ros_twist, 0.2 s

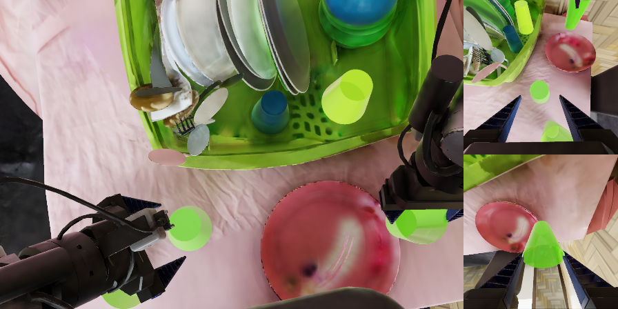R 185 -279 151, -27 4 -96, -19 -98 2, 76. L 239 84 136, 18 -67 -72, -97 -25 0, 84. Camera 182 1 974, 18 -4 -98, -21 -98 0

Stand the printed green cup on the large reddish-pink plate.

right_twist: {linear: {x: -0.071, y: 0.074, z: 0.003}, angular: {x: 0.01, y: -0.02, z: 0.06}}
right_gripper: {position: 0.036}
left_twist: {linear: {x: 0.000, y: 0.000, z: 0.000}, angular: {x: 0.00, y: 0.00, z: 0.00}}
left_gripper: {position: 0.084}
